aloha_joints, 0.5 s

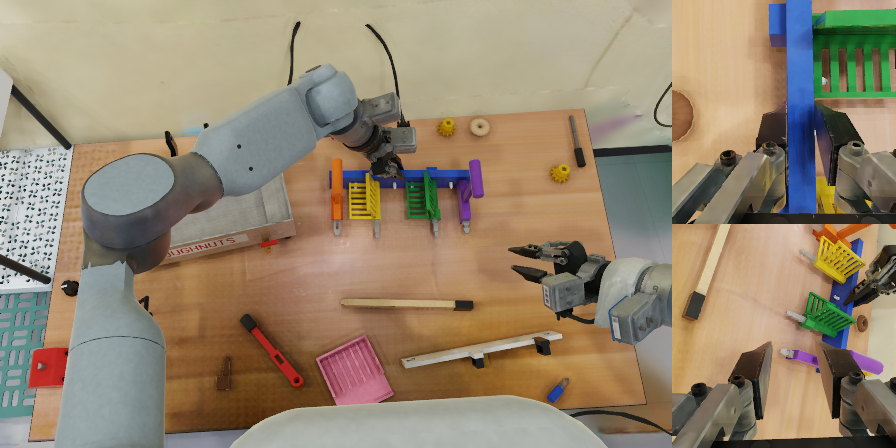R joints 48 -24 -95 128 -2 13 -44, 342 -275 192, 48 49 -73, 75 21 63, 30. L joints -15 -83 72 -49 -42 22 50, 579 -134 51, -1 -50 -87, -100 5 -2, 16. Camera 101 26 965, 38 -2 -92, -6 -100 0
[-0.258, -1.442, 1.249, -0.861, -0.742, 0.390, 0.877, 0.16, 0.834, -0.421, -1.661, 2.241, -0.037, 0.225, -0.768, 0.30]

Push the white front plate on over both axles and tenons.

[-0.258, -1.442, 1.249, -0.861, -0.742, 0.390, 0.877, 0.00, 0.707, -0.519, -1.773, 2.229, -0.028, 0.247, -0.854, 0.29]
